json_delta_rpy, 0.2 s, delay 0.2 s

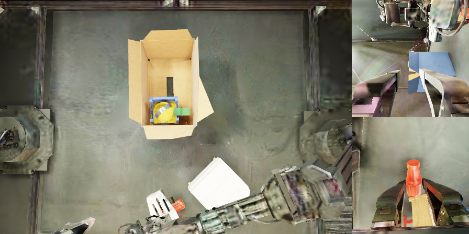R -195 5 29, 7 -11 -99, 89 45 1, 28. L -198 202 196, 49 -87 2, 2 -1 -100, 29. Camera -11 -10 848, 10 1 -99, 1 -100 -1

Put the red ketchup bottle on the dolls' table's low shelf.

{"right": {"position": {"x": -17.1, "y": -6.5, "z": 5.0}, "rotation": {"roll": 6.7, "pitch": -1.7, "yaw": -4.8}, "grip": 0.00}, "left": {"grip": 0.58}}
